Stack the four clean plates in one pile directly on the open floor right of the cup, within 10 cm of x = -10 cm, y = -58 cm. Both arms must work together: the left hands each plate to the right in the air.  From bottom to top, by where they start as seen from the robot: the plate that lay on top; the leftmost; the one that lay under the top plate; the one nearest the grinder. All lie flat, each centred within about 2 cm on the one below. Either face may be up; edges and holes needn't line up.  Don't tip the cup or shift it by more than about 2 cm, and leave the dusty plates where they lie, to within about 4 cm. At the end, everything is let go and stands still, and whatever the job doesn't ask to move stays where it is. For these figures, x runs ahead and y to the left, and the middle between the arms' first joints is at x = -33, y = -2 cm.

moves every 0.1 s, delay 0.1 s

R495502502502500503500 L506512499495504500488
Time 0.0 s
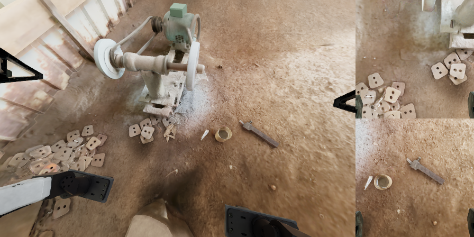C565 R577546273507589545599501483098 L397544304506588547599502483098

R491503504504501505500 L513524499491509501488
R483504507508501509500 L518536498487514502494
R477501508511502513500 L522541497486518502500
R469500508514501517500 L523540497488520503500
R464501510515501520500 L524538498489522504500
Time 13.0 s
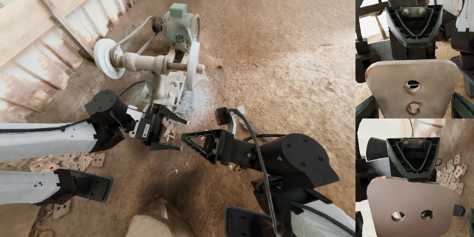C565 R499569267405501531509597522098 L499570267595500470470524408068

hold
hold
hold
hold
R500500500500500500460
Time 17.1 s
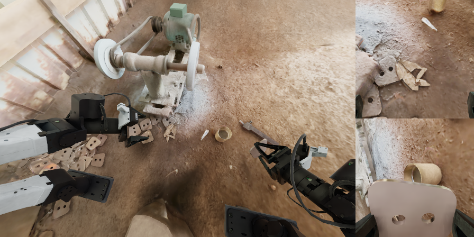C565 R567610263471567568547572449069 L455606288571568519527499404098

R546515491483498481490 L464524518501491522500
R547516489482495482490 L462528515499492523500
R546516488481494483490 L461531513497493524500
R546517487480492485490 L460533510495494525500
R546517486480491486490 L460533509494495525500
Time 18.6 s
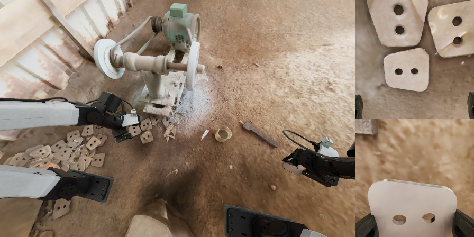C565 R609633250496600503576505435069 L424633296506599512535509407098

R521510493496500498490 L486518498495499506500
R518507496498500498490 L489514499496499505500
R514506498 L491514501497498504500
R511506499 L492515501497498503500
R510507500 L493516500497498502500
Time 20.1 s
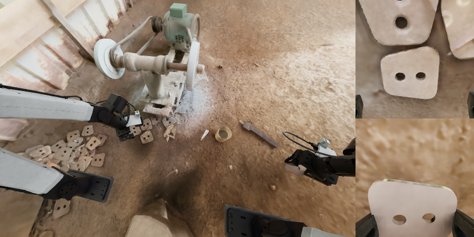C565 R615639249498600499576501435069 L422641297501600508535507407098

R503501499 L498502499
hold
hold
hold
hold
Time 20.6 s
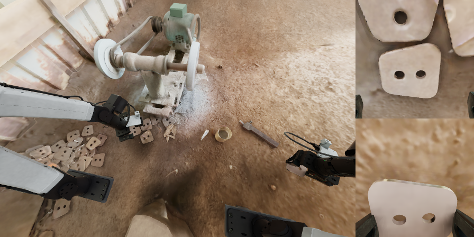C565 R616639249498600499576501435069 L421641297500600507535507407098

R496511500501500500490 L500507503
R493519499502500500490 L501513506501500501500
R487520495 L501513506
R482522490499500504490 L501512505
R484521492500500503490 L502511506501500501500
R487518494 L502511505
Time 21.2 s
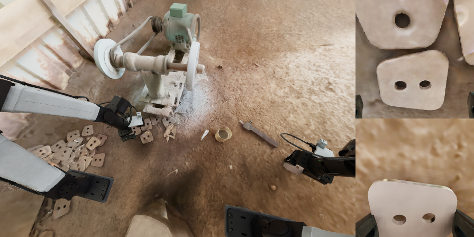C565 R618645251503600503576500435069 L421647299499600507536507407098

R485516493500500504490 L501510503
R486515494500500504490 L501508502
R485513493500500505490 L501506502
R487510494499500504490 L501504501
R491507495 L501503500
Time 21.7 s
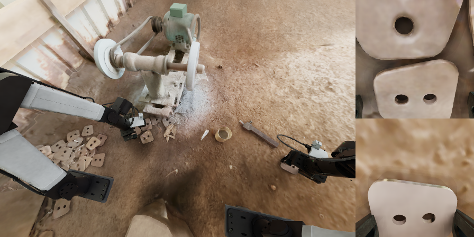C565 R618649250503600504576500435069 L421650300499600507536507407098

R494505497499500502490 L501503500
R496504498 L501503498
R496503498 L501503498
R496503498 L501503498
R496503498 L501503498
R496503498 L501503497
R496503498 L500503497
R496503498 L501503498
R496503498 L501503497
R496503498 L501503498
R496503498 L500503497
R496503498 L501503497
R496503498 L501503497
R496503498 L501503497
R496503498 L501503498
R496503498499500501522 L501503498499500500460
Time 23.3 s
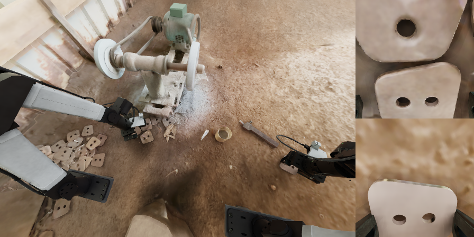C565 R618650250503600504576500435069 L422650300499600508535508407098

R496503498499500501522 L500503497499500500460
R496503498499500500516 L501502498500500500474
R496503497 L500501498500500500483
R496503497 L500501498500500500483
R496503497 L501501498500500500483
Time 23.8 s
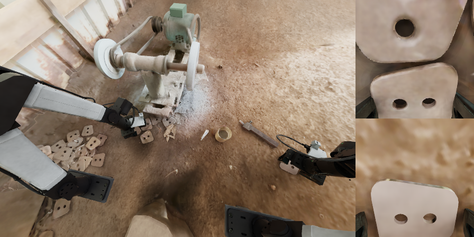C565 R618650251502600504576501435089 L422651300499600508535507407069

R495494496499500500509 L501492497
R495485496499500501509 L501483497
R484476503505501505505 L509473497501501495490
R476468511511502508500 L519463501505501488490
R467459523519502510500 L532457503508503480490
R456457530523503513500 L540457496506504475490
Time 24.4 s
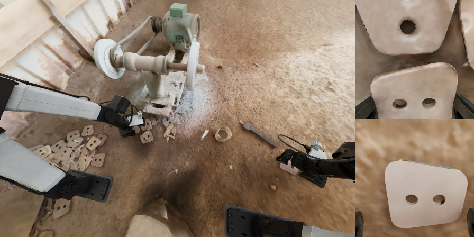C565 R612644251495600509576509435097 L424643301505599511536509407069

R453460530523503514500 L540463490504505475490
R453463530521502513500 L539468487502506477490
R454465528519501513500 L539470486502506478490
R464472521514501510500 L532476489502505482490
R464472519514501510500 L532476488502505482490
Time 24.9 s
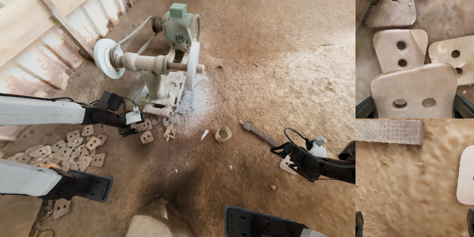C565 R598633260482594531571534438097 L434632299528595515532506405069

R461471518514501510500 L534475487502505482490
R456467520516501511500 L538472485502506480490
R464471517513501510500 L533475487501505483490
R463471516513501511500 L533474486501505482490
R459471516514500512500 L535473484501506481490
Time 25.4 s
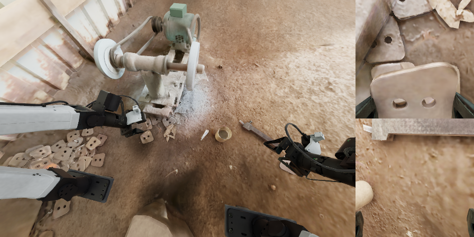C565 R587625266473586543566549443097 L444627298543588517528505404069

R454468517516499512500 L539470482501507480490
R464471516514499510500 L533474483500506483490
R463471514513499511500 L532473481499507483490
R460471513513499512500 L533472480499507482490
R454468513514498514500 L538468479500508480490
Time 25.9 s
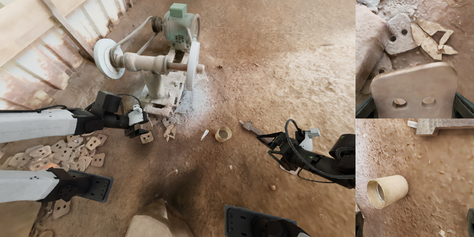C565 R574617271464576555561563453097 L454620295559579517523504403069

R462473509511498512500 L531472480499507483490
R454468508513496515500 L535468476499509480490
R444463508515494518500 L542461473499511477490
R434456506517491522500 L549453468499514473490
R431455501515490525500 L550450465498516473490
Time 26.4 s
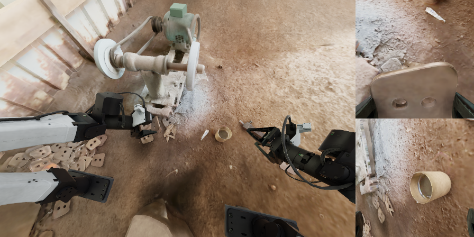C565 R558606277452558566555579472097 L469610292577562515514506401069

R431457494512487526500 L546450462497517473490
R432458489509485526500 L542450460496518474490
R435459483506483525500 L538451459496519476490
R438460479504482524500 L534454458495520478490
R442461474503480522500 L531455459497521479490
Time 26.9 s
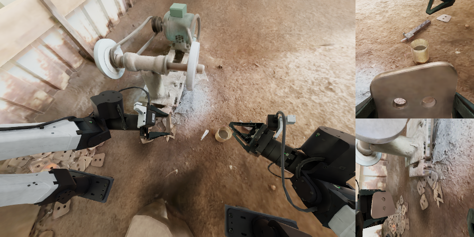C565 R534589278429528564537593501097 L486591283595532502498511401069

R444462471502479520500 L529456460498521481490
R446464468501477517500 L527456462500522482490
R449465467501476515500 L525453464503522481490
R453470469501478512500 L519457468505521483490
R456476472501480509500 L515464469505519486490
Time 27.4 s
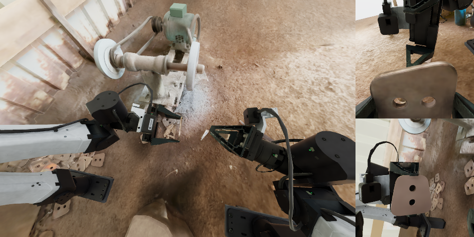C565 R513571271410504543516596523097 L497575273598507481480521404069

R465489482497487506500 L509476476503514492490
R475494491497493503500 L505484482501510496490
R482495499498498502500 L502489487500507498490
R486492503 L502489490500505498490
R490489504 L502489490500505498490
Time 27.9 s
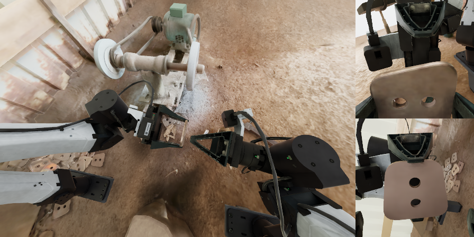C565 R503572266405503530509598520097 L498572269596503474474524407069

R491488504503501501500 L502490491500505498490
R491487504503501501500 L502491492500504498490
R490488503503500501500 L501493495
R489489503503501501500 L500495497
R492490502503501501500 L500495499
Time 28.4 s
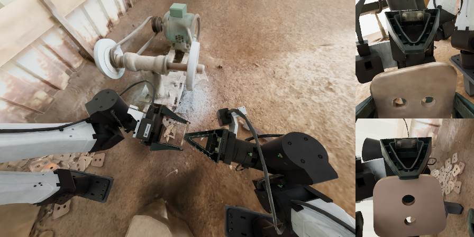C565 R500572268405503530509598520097 L499570267595502470470524408069

R495489502503501501500 L500496500
R497488502504501502500 L500496500
R496488501504500502500 L500497500
R497489500503500501500 L499497500
R497489499 L499498500
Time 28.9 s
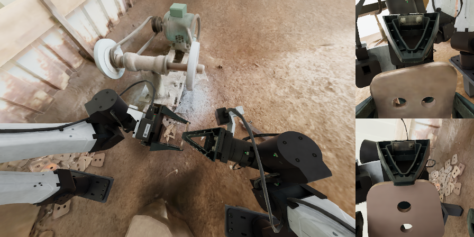C565 R499571268405503531509598520097 L499570267595501469470524408069

R498489499503500501500 L499498500
R498491499503500501500 L499498500
R499495499 L500498500
R500497499
R500498500
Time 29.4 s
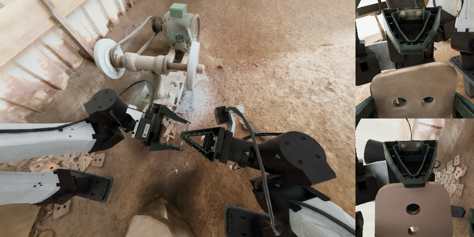C565 R498569268405501531509597522097 L499569267595501469470525408069

hold
hold
hold
hold
R500501500500500500460
R500501500500500500460
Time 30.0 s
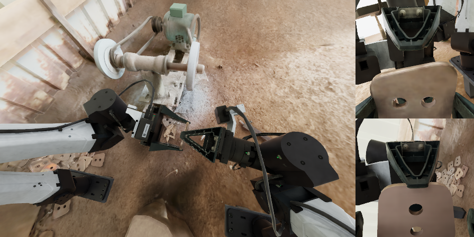C565 R498569268405501531508597523077 L499569267595501469470525408069

R500501500499500500473
R500500499500500500482
R500500499500500500482
R500500499500500500482
L500501500500500501514
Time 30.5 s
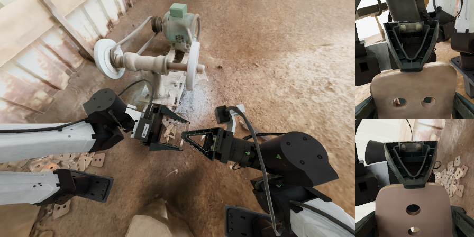C565 R498569268405501531509597522069 L499569267595501469470525408069

L500501500500500501511
L500501500500500500507
L500504500
L500506500
L500506500
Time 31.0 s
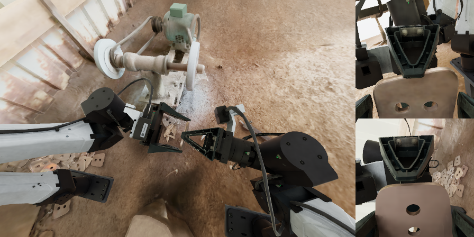C565 R498569268405501531509597522069 L499568267595500469470526408079

R507500497 L493506502499500501520
R514500495 L486506504499500501520
R522506496499502499490 L481510506499499503509
R529514497497504498490 L477513508499498504500
R533522498496506497490 L476514508500497505500
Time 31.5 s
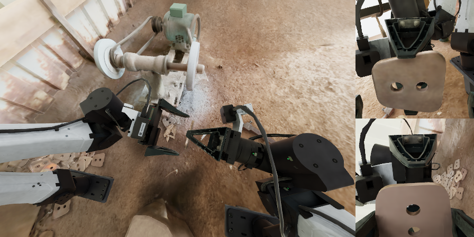C565 R504568269407502536510597521069 L496569269596501470471525408098

R534524498496508496490 L477518507500496505500
R535526499496510495490 L477521507502495506500
R536526500498511494490 L478524508502494507500
R537526501499512494490 L478525509504493508500
R537526501499512493490 L479526511505492508500
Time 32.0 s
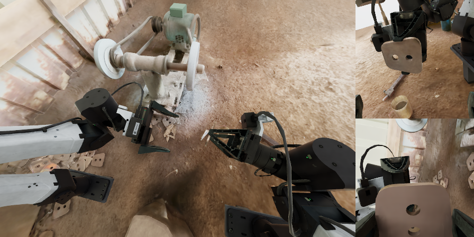C565 R519577271415510552518598509069 L489576271597510476474523406098

R536527500498513492490 L479527512506491509500
R535526500499513491490 L479528513507491509500
R536525500500513490490 L479529513509491510500
R538527501499515489490 L479530513510491511500
R539527500498515488490 L478531512511491513500
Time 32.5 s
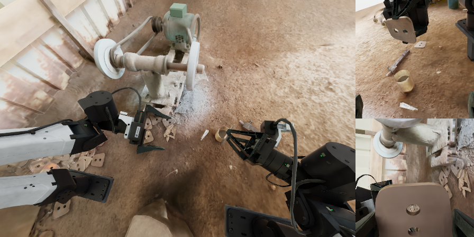C565 R535587273430523568528596496069 L483586274596524485479525405098

R539527500497515487490 L478531513512492514500
R539526499496514486490 L477532513513493514500
R540524500496513484490 L476532513514494515500
R541521500495512483490 L475533512514495517500
R543517501494511482490 L474532511515497518500
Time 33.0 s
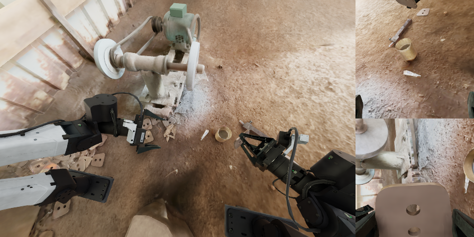C565 R549600271450542576538589476069 L476597277589545496479533408098

R544515500493509481490 L474531512516498518500
R545516499492507480490 L474529513516500518500
R545517497490505480490 L473528513515501520500
R545517495488504481490 L474526513515503520500
R545517493487503481490 L475522515516505520500
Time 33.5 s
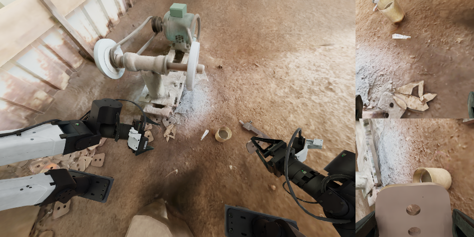C565 R565608268470564571550574455069 L467610278574567502468538413098

R545517491486501482490 L475522516515506521500
R545518489484499483490 L473524515513508522500
R545518488483498484490 L472527513511509523500
R545518487483496484490 L471527512510510523500
R544518485482495485490 L471527511509511523500
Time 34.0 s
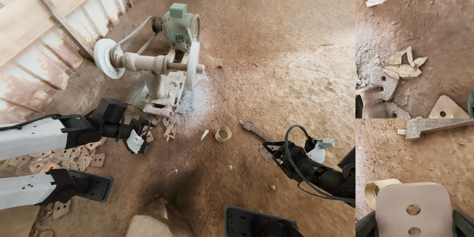C565 R581616263485584553561550439069 L458618281553585506447538424098

R544519483481494487490 L471525510507512523500
R543520482481494488490 L471525509506513523500
R544521481481494489490 L472524508505513522500
R542521480481494491490 L472524507503513521500
R542522480482494492490 L473524506501513520500
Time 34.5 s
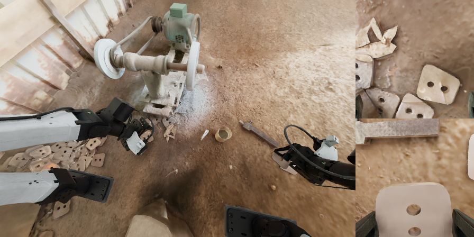C565 R596624257494596528571524433069 L449627283529596505427526437098

R542522480483494493490 L474524506500512519500
R539523480484495494490 L477524506500511517500
R535522482486496496490 L479522505499509515500
R525517485489497497490 L482517503499507512500
R521516488492498498490 L486516503498505510500
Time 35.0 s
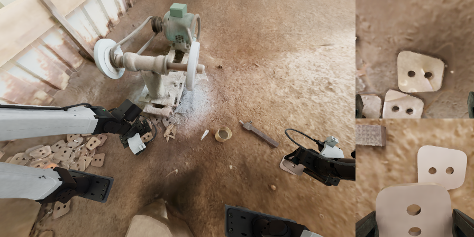C565 R610631252501600510575506435069 L443634285510599504415511449098

R518515490494499499490 L488515502498503508500
R518516492495499499490 L489516501497502507500
R516514494496500499490 L490514500497502506500
R513512496 L493513501498501504500
R510512497 L495513502499500503500
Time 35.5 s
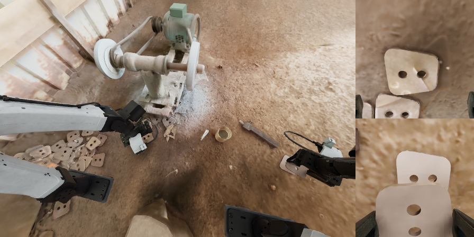C565 R614635250502600504577501436069 L441638286504600503412505452098

R509512498 L495514501498499503500
R508513498 L496514502498499502500
R508513499 L497513502
R507511498 L496511501
R506508497 L496509500
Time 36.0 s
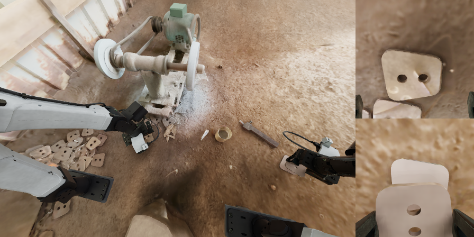C565 R616638251502600503577500436069 L441641287503600503412504453098

R505506497 L495507499
R505505497 L495506499
R505506497 L495506499
R505506497 L495506499
R503505497 L495505499
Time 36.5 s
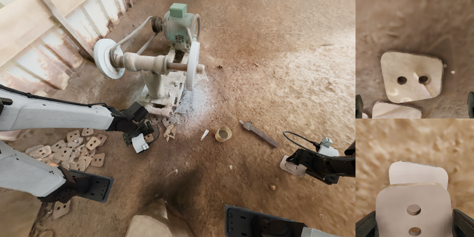C565 R617639251502600503576500435069 L441642287502600502412503453098

R501502498 L496503500
L498501501
hold
hold
hold
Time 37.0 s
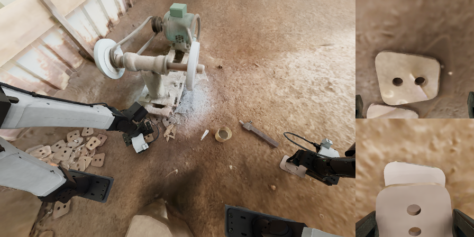C565 R617640250502600503576500435069 L440643287502600501412502452098

hold
R501508501 L502506501499500499500
R502513501 L504511502498499498500
R500513500 L504510502498499498500
R499511499 L504509500498499497500
R501510500 L506508500498500497500
R501510500 L506509499498500497500
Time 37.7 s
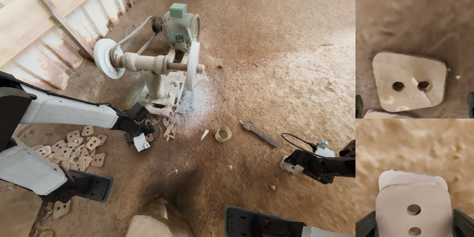C565 R618645251502600503576500435069 L441647289502600501413502451098

R500507500 L505507498498500498500
R499506500 L504506497498500498500
R500507500 L504506498
R499506500 L504505497
R498505499 L502504497
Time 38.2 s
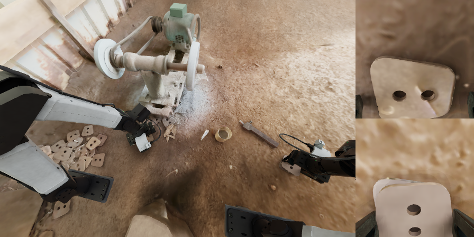C565 R619648251502600503576500435069 L441650289502600500413502451098

R499504500 L501504496499501499500
R499503500 L501503496
R498502499 L501502495
R498501499 L501502495
R498501499 L501502495
R498501499 L500502495
R498501499 L500502495
R498501499 L500502495
R498501499 L500502495
R498501499 L500502495
R498501499 L500502495
R498501499 L500502495
R498501499 L500502495
R498501499 L500502495
R498501499500499500522 L500502495499500500460
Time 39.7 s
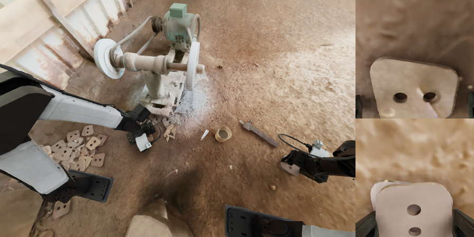C565 R619649251502600503576500435069 L441650289503600501413503451098

R498501499500500500522 L500502495499500500460
R497501499500500500516 L497502494498500502474
R496501497 L496501495499500502483
R496501497 L498501497499500501482
R497500499 L497501497499500501482
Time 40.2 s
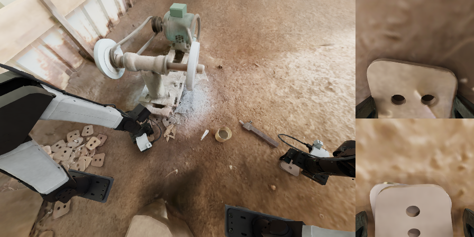C565 R619649251503600504576500435089 L442650290504600501413504451069

R498491499500500501509 L497492497
R498482499500500500509 L497483497
R484472508506498506505 L505473495497496494490
R473462519513498510500 L516465499497491486490
R467462526517497512500 L530460507500489479490
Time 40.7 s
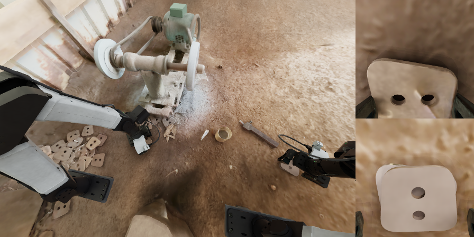C565 R614644250496600504576505435097 L440648284503600493413499450069

R463465528518497512500 L534461509500488478490
R461468528517497512500 L531464505499489480490
R468474523514498510500 L524471505499491484490
R469474523514498510500 L526470504499491483490
R465472522514499511500 L529468504499491482490
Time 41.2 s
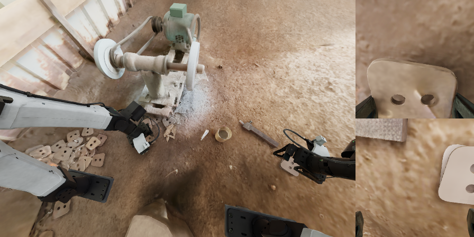C565 R602634256483597520576526440097 L448640282522597490420512442069

R460469524515498512500 L532464503499491480490
R469472521513499510500 L530467505500493482490
R468472521513500511500 L532466504500493482490
R464471520513500512500 L534465501499493481490
R458468522514499513500 L538462499498493480490
